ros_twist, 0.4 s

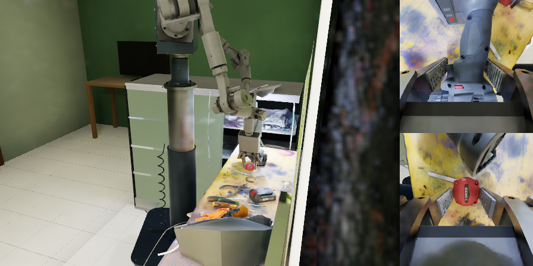R 356 -99 78, 10 28 -95, 94 -33 0, 49. L 378 44 68, -2 -38 -92, -94 -31 15, 63. Base. Camera 200 -1498 757, -6 94 -34, 100 7 0

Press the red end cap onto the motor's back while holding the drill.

right_twist: {linear: {x: -0.038, y: -0.013, z: 0.016}, angular: {x: 0.30, y: -0.09, z: 0.00}}
right_gripper: {position: 0.005}
left_twist: {linear: {x: 0.006, y: -0.027, z: 0.021}, angular: {x: -0.11, y: 0.16, z: 0.40}}
left_gripper: {position: 0.022}
cmd_vel: {linear: {x: 0.000, y: 0.000}, angular: {z: -0.002}}
